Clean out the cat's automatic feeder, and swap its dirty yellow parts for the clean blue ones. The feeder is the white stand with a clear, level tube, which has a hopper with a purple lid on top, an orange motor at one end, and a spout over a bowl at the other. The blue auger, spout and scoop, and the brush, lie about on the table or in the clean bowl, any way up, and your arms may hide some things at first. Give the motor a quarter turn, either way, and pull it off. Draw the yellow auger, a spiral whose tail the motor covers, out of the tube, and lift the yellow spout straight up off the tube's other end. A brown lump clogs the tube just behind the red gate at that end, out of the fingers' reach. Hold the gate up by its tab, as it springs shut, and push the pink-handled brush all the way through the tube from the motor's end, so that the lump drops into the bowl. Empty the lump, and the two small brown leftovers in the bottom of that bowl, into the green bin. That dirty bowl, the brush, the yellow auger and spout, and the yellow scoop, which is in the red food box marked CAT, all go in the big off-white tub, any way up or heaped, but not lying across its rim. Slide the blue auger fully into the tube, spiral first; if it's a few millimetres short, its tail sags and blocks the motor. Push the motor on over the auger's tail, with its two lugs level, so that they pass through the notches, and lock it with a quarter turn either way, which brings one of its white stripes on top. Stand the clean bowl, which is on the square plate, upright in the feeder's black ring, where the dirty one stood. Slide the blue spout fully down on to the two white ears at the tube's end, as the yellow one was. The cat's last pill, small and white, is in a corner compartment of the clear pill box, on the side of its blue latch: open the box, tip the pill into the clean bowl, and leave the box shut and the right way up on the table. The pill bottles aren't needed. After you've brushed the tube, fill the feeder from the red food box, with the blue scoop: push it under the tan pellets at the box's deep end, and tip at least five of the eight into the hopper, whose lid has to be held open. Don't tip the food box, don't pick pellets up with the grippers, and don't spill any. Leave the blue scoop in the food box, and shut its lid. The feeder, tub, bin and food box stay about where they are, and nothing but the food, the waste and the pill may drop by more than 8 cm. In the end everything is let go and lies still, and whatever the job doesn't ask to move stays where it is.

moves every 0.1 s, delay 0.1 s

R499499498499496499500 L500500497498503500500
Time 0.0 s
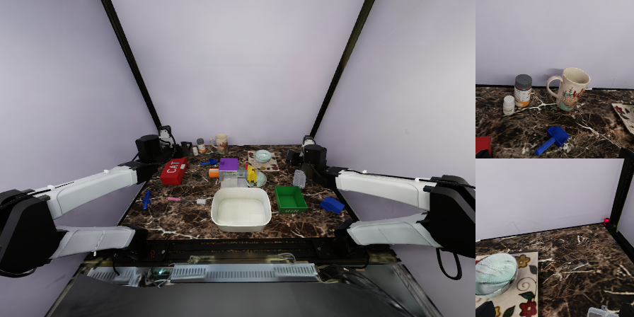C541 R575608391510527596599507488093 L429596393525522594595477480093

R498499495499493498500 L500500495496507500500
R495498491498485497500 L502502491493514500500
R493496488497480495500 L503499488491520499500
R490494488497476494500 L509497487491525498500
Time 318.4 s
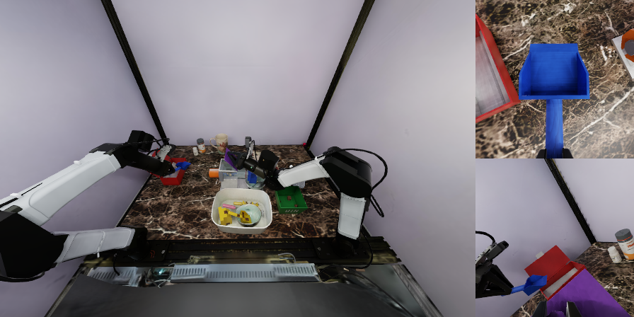C541 R486598379416487553540550577016 L419616365526584548592494460012

R494504501500503487500 L481495536503495499490
R494504501500503487500 L481496538504494500490
R494504501500503487500 L480496541504493501490
R494505501500503486500 L475499546504491501490
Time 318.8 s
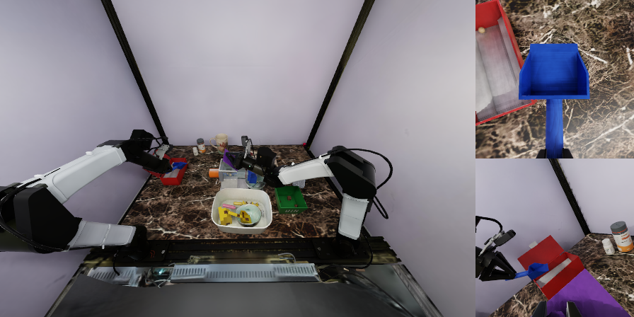C541 R484600379415496552545546577016 L412620372521587545595493469012

R496503501500503488500 L478497541504492502490
R496504501501503487500 L476501540504490502490
R495504501501503487500 L476503541503488503490
R495505501501503485500 L473507545502485503490
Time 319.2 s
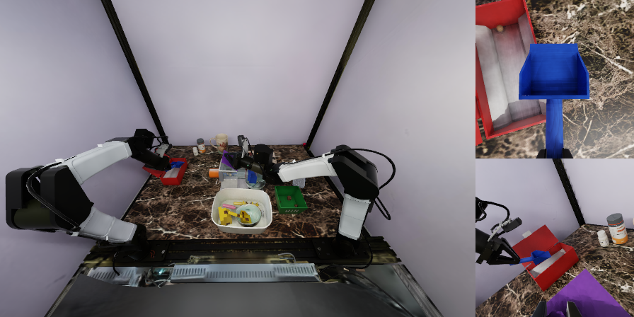C541 R482601379415506552549541577016 L406625379516589543597494477012

R494507501501503483500 L473516543500481504490
R493508501501504481500 L476520538500479504490
R496505501501504485500 L482510530502483504490
R496506501502503484500 L487508525504488503490
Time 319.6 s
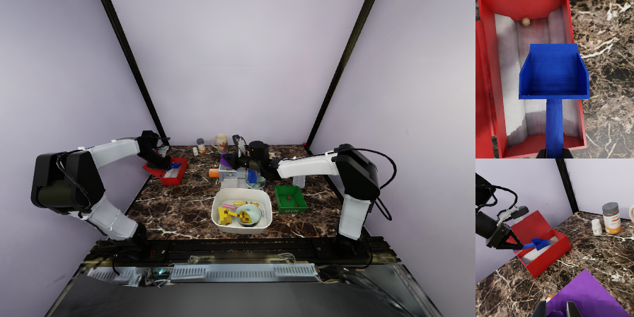C541 R480604379417520552556533576016 L400635386504593537600497495012

R495507501502503483500 L492507522506492502490
R496507501503503485500 L495503520507495501490
R495509501503503483500 L496510516506497501490
R495510501504503483500 L497515511504498500490
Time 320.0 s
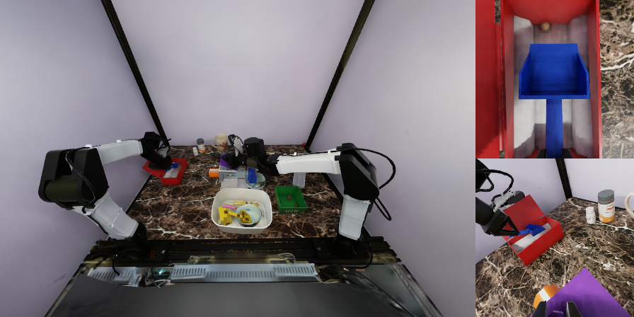C541 R479605379420530551559528576016 L398636389501592540600499500012

R495509501504502484500 L498515510503499500490
R495511501504502483500 L499509510
R496511500504502483500 L499503511503499500490
R496510500504502484500 L499500510503499500490
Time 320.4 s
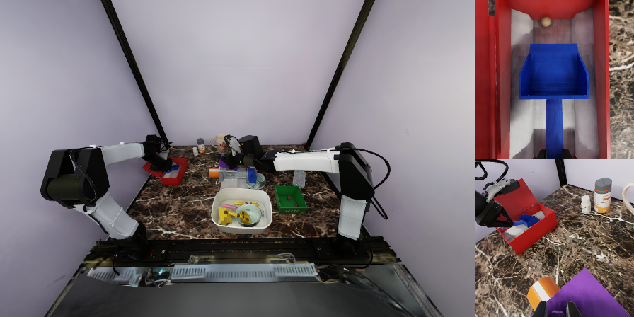C541 R478608379425542551563519576016 L398640390501592540600499500012

R497510500505502484500 L498500509
R497510500505502484500 L498501508
R497510500505501484500 L498501508
R498510500505501484500 L499501508
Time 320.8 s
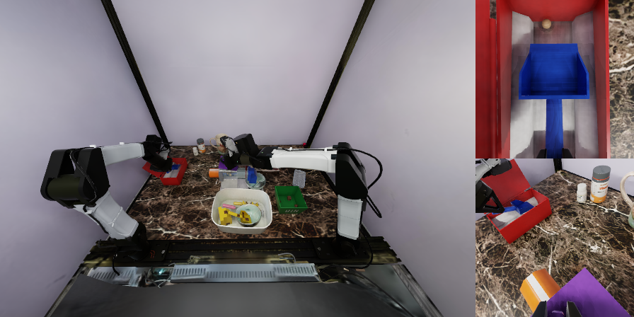C541 R477610379430550551564513575016 L398640390501592540600499500012

R498510500505501485500 L499501508
R499508500505501488500 L499501508
R500505500505501491500 L499501508
R500504500505501494500 L499501508
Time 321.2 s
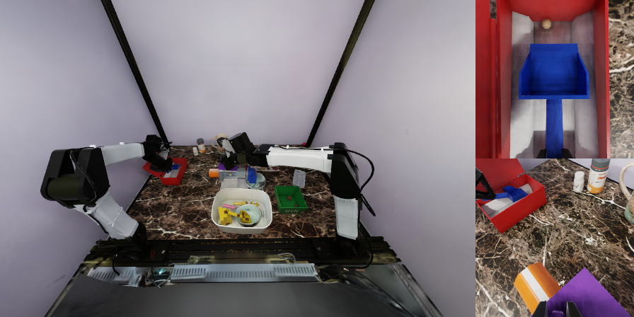C541 R477612379434555551565508575016 L398640390501591540600499501012

R500503500505501494500 L499500507
R500503500505501494500 L499500507
R500503500505501495500 L499500506
R500503500505500495500 L499500506
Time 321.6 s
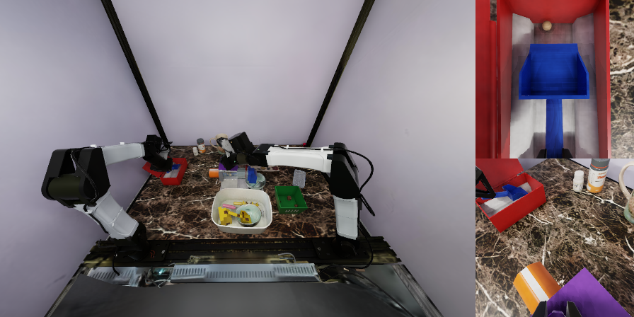C541 R477612379435556551565508575016 L398640390501591541600499501012

R500503500505500495500 L499500506
R500503500505500495500 L499500506
R500503500505500495500 L499500506
R500503500505500495500 L499499505
R500503500505500495500 L499498504
R500503500505500495500 L500497503
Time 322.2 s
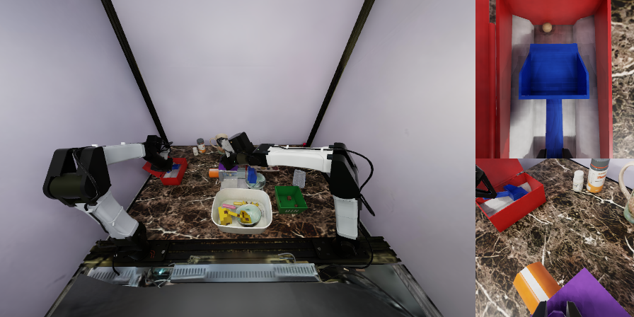C541 R477612379435556552565506575016 L398641391501591541600499501012

R500503500504500496500 L500497503
R500502500503500497500 L500497502
R500502499502500497500 L500497502
R500502499502500497500 L500497502
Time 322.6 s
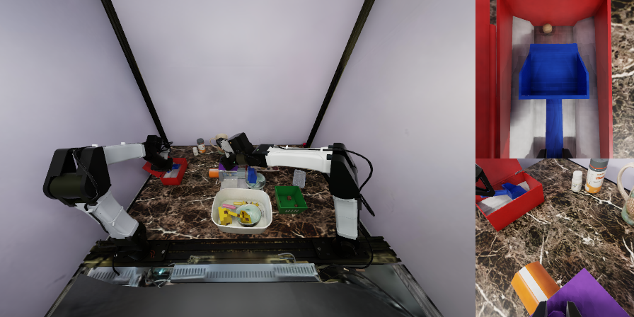C541 R476612379436556552566505575016 L398640391501591541600499501012

R500502499502500497500 L500497502
R500501499502500498500 L499497502
R500501499502500498500 L499497502
L500497502
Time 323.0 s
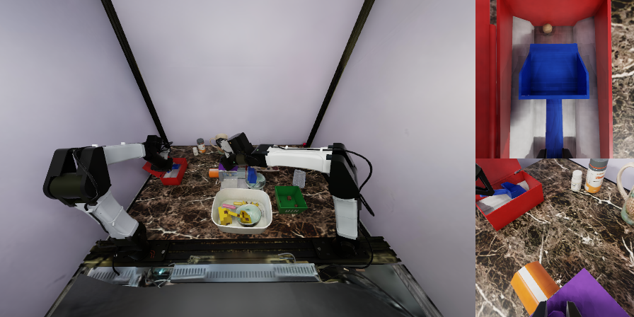C541 R476612379436556553566504575016 L398640391501591541600499501012

L501497502
L500497502
L500497502
R500501499502500498525 L500503503
R500501499501500499525 L501509503
R501501501500500500518 L501515503
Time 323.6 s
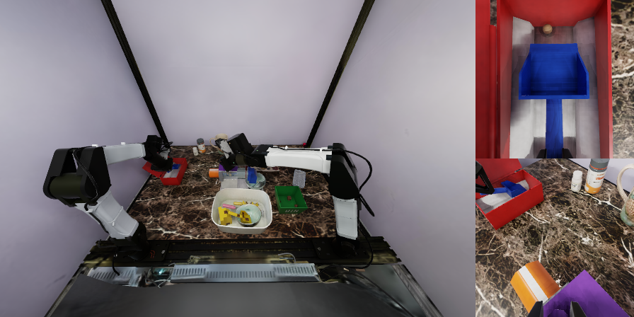C541 R475612377436556552563501577039 L398641392501591542600499501012

R506501508499503500500 L501521501
R507501510498503501500 L501522500
R506501509498503501500 L501521501499500501490
R510499506497504501500 L500513502
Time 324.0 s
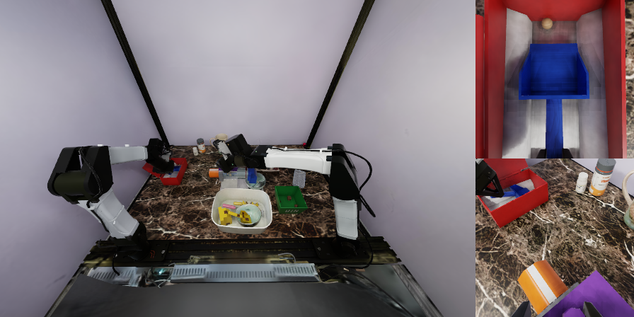C541 R475612377436556553563499578040 L398647392501591541600499501012

R514496502497504502500 L500507501
R518494499497504502500 L501503500
R521492497497504501500 L501502499
R522490496497504502500 L502502497
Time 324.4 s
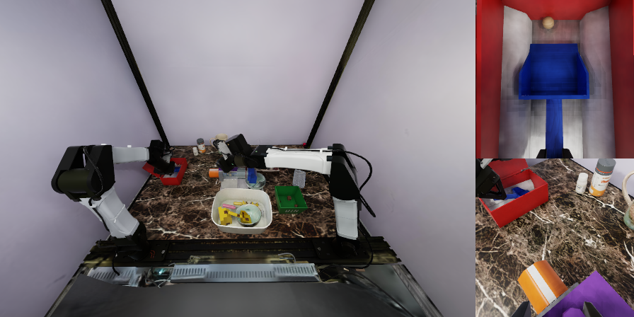C541 R475612376436556553563499578040 L398648393500591542600499501012

R522488496497504502500 L502502497
R521491496497504501500 L502502497
R521495497496504501500 L502502497
R522498497496504500500 L502502497
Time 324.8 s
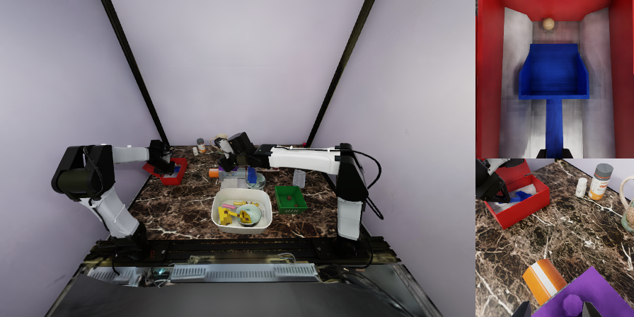C541 R477607374434554553562499578040 L398648393500591542600499502012

R524500498495504499500 L502502497
R522501499495505499500 L502502497
R519501501496505500500 L502502497
R518503502496505500500 L501502497
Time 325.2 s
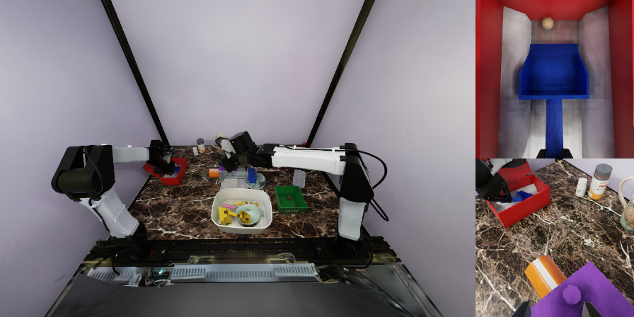C541 R478606373434554553562499578040 L398648393500591541600499501012

R517504502496505500500
R517503503496505500500
R517502503496505500500
R517502503496505500500
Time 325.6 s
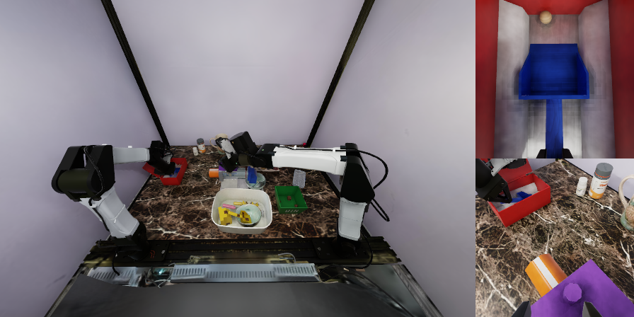C541 R478606373435555552562499578040 L398649392500591541600499501012

R517502503496505500500
R517502503496505500500
R517502503496505500500
R515501503497504500500
R510500504497504501500
R507501505498503501500
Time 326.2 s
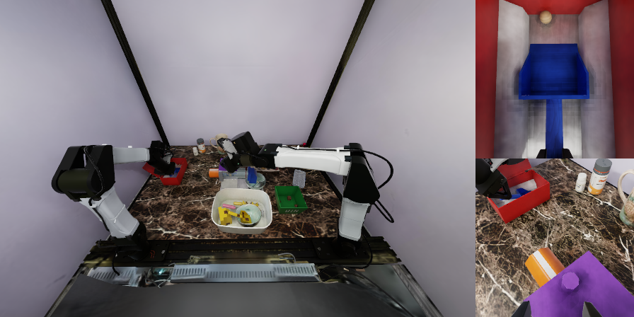C541 R481606371435556552563500578040 L398649392500591541600499501012

R505504506498503500500
R505504506498503500500
R505504506
R504503507
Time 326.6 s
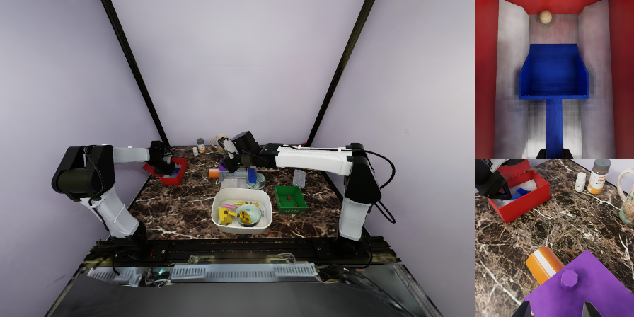C541 R481606371436556552563501578040 L398649392500591541600499501012

R504503507
R504503507
R504503507
R504503507
R504503507
R513500500498503498500 L500499500501500500525
R521497494497504496500 L500499500501500500525
R533496486495505494500 L500499500500500500522
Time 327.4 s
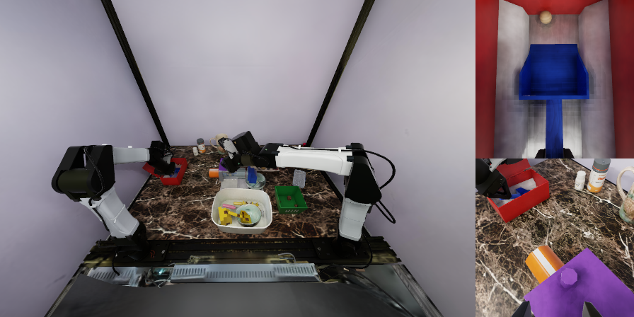C541 R483607371437558552564501577040 L398649392500591541600499501035

R540493480495505493500
R544496476494505492500 L500498500
R531502482495504493500 L500498500
R532509483494504492500 L500498500
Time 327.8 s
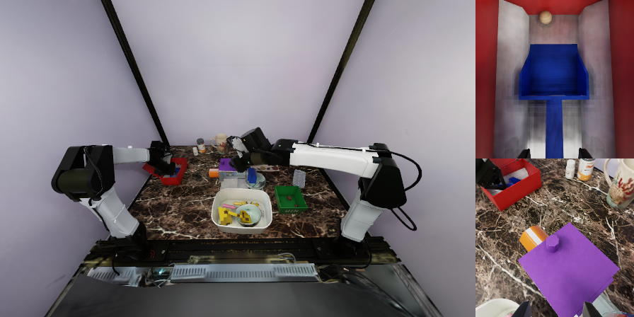C541 R495601366442562553567500574040 L398649392500591541600499501036

R533516482493503490500
R540519478491503489500 L500498500
R532513482493503492500
R534510485494503493500 L500492497
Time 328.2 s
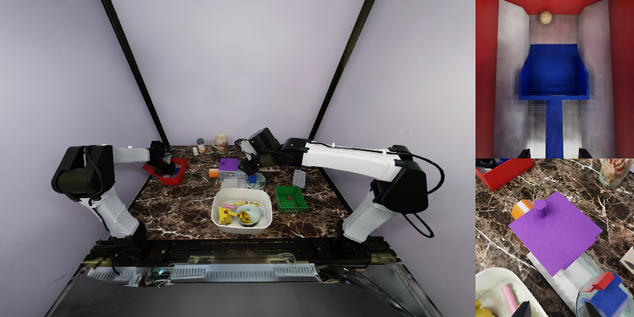C541 R505603360448569550569499572040 L398649392500591541600499501036

R536514487493504492500 L500486494
R543520486491504489500 L500480492
R534518490493503491500 L500482494
R537519495492504491500 L499476493502499500500
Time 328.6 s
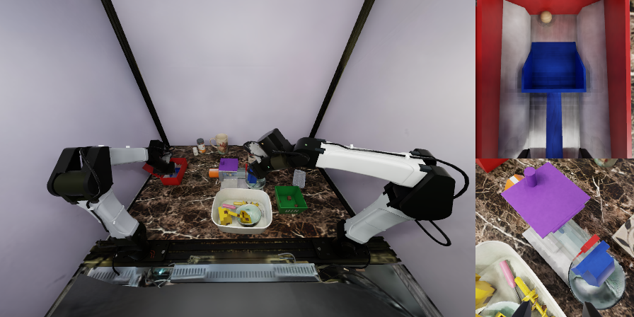C541 R515603356453574548570499571040 L398645390500591542600499501036

R540522498491504491500 L497470492503498500500
R546526498489505489500 L496462490504497500500
R535522496490503491500 L497469493503497500500
R534521496489502492500 L494467495504497500500
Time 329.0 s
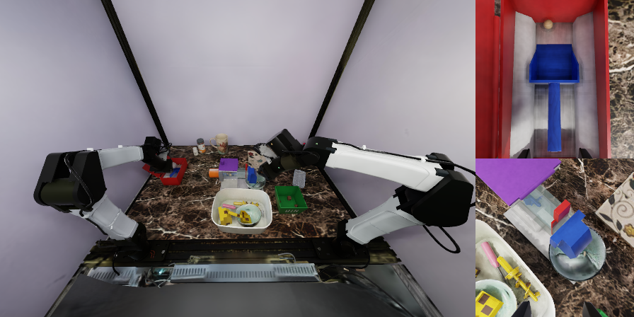C541 R528607356462580547575497566040 L398635388499588547600500502036

R535522497488501492500 L490466495503496500500
R543526499487501491500 L486460494504495500500
R534522498489500492500 L487464496504495500500
R532520494490498493500 L483463497505495501510
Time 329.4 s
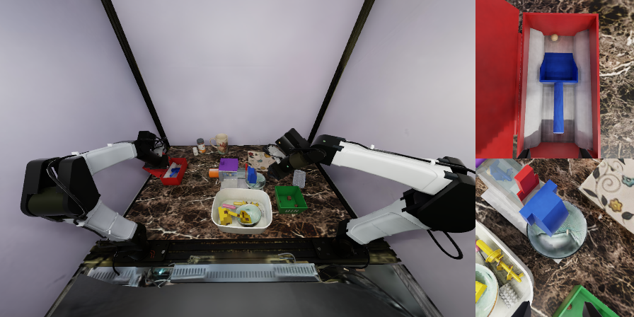C541 R540610358469585543579498562040 L395624387497585552600500505037

R531519491490497494500 L481466496505495501510
R538521492489498493500 L476463496505494501507
R529517493490498495500 L481469497504496501500
R521514492491497496500 L477470500506496501511
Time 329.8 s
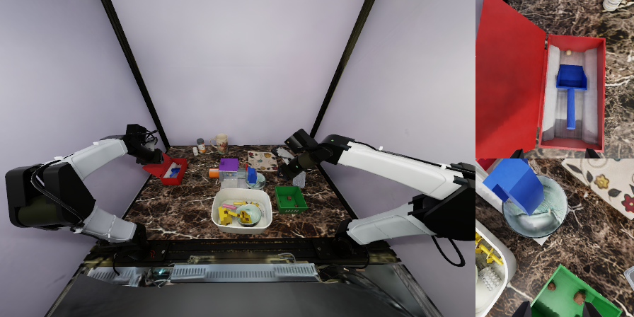C541 R550613358473588539580498560040 L390616386493583556599500511046

R514514491492496496500 L472474501508496501511
R515514491492497496500 L466474501509495501507
R512512492493497497500 L475477503508497501500
R507510493494497498500 L481486510510499501500
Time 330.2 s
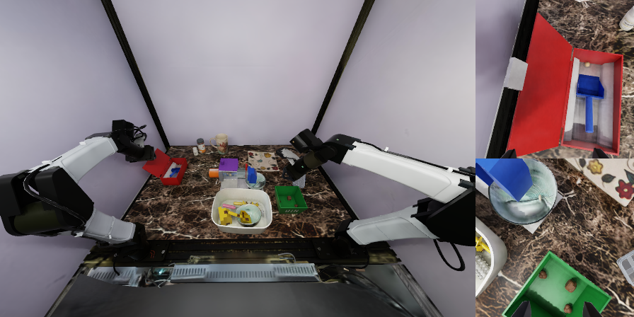C541 R554614357475590536580498560040 L380611384487580559598501520056

R502510494494497498500 L485495515511500501500
R500510495495497498500 L482502516512499501500
R500510496495497499500 L482508514511498501500
R499510496495497499500 L486507513510499501500
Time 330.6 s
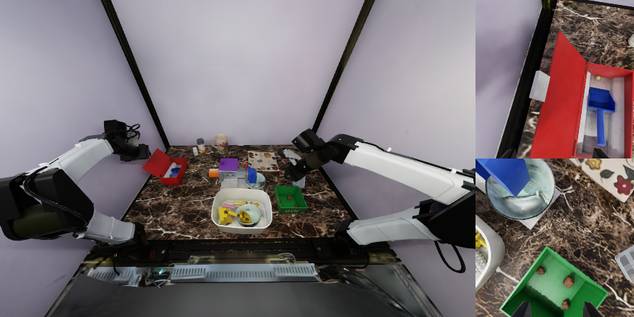C541 R555614356475590536579498561040 L375612386484575565597500524056

R499510496495498499500 L491502513509500501500
R499509497495498499500 L494500513508501501500
R499509497495498499500 L496501512507501501500
R499509497495498499500 L496505511507500500500
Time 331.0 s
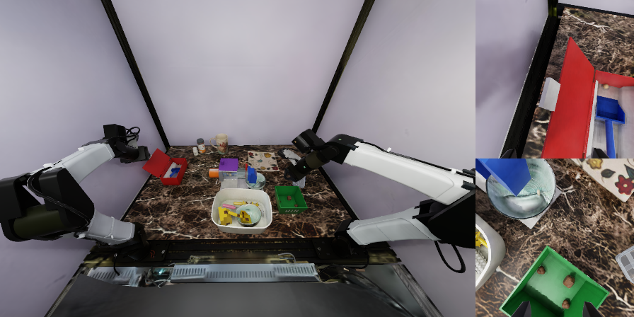C541 R555614356474590535579498561040 L373612388482571568597501525056

R500509497495498499500 L496507510506500500500
R500509497495498499500 L495508510506500500500
R500509497496498498500 L495505509506500500500
R499509497496498498500 L496503508505500499500
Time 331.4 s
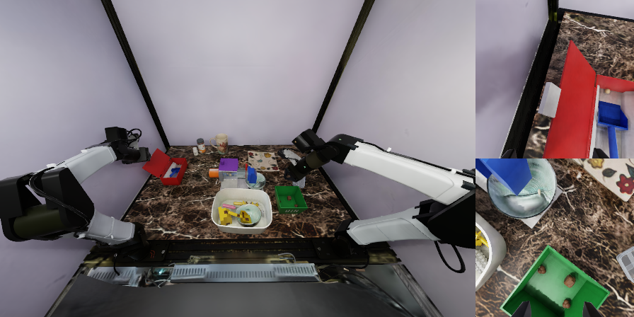C541 R555614356474590535579499561040 L373614390482569570597501525056

R499509497496498498500 L497502506504500499500
R499509497496498498500 L497501506503500499500
R499509498496498498500 L498502505
R499509498496498498500 L498503504
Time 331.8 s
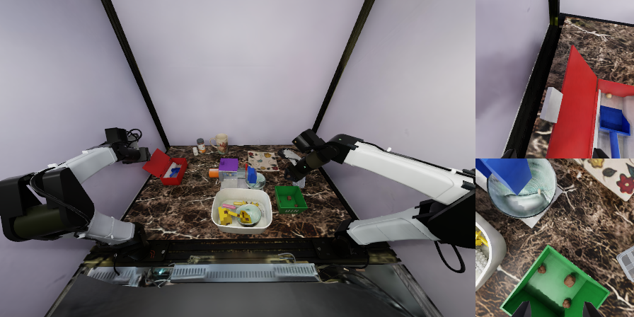C541 R555614356474590535579499561040 L372614390481567571597501525056

R499509498496498498500 L498504504
R499509498496498498500 L498504504
R499509498496498498500 L498504504
R499508498496499499500 L498504503
R500506498 L498504503
R500503499 L499504503
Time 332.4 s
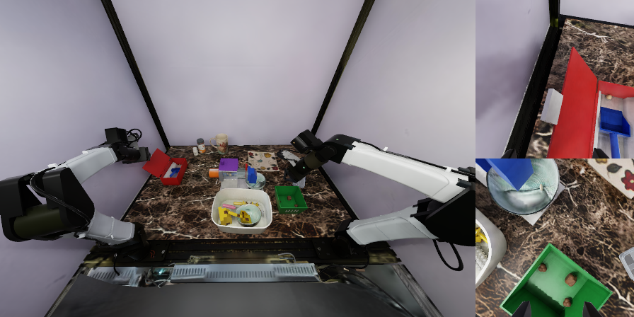C541 R554616355475591532578500562040 L372614391481567572597501525056

L500504503
L500504503
L500504503
L500504503
L500504503
L500504503
L500504503
L500504502
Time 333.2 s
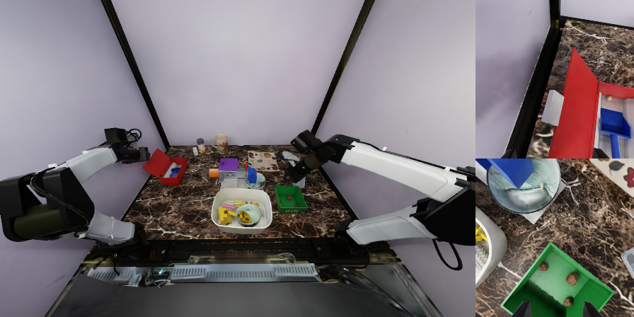C541 R554616355475592531578501562040 L372613391481566573597500525056

L500505501
L500505501
L500505501
L500504501
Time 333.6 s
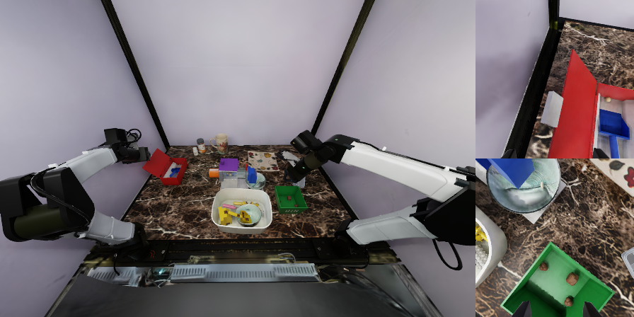C541 R554616355475592531578501562040 L372614391482566573597499525056

L500504501
L497512508
L495518515
L493524520
L493525522
L494519520
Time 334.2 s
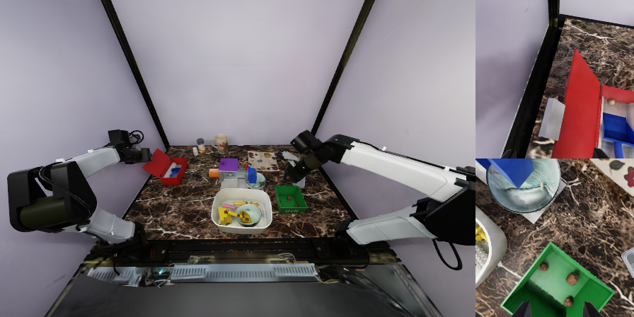C541 R554616355475592531578501562040 L371620395482567572597499525056

L495514520
L503505516501501502500
L510498513501502504500
L520490509500504509493
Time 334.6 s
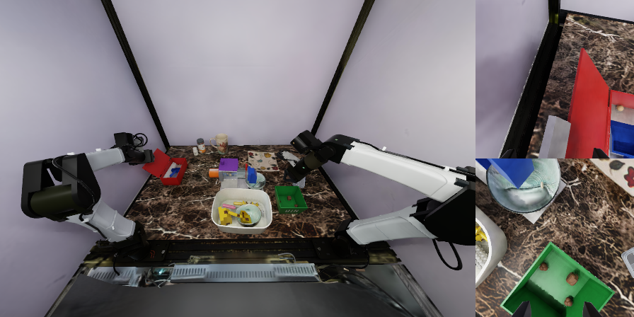C541 R554616355475592531578501562040 L370624399482568571597499525056

L526484508499505513493
L530483506499506517490
L530481503499507520494
L532481501499508522490
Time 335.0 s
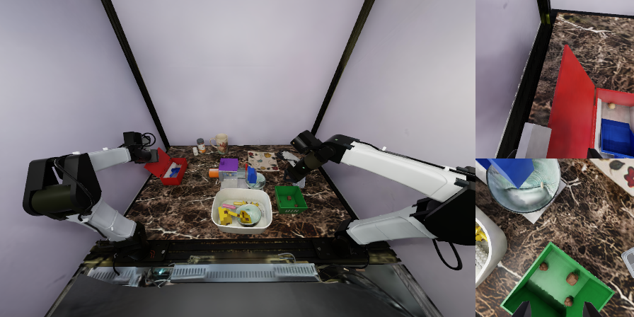C541 R554616355475592531578501562040 L378624401479567571598510519045

L532483499498508523494
L531489498498508524494
L529494497498507524500
L527499496499507524500
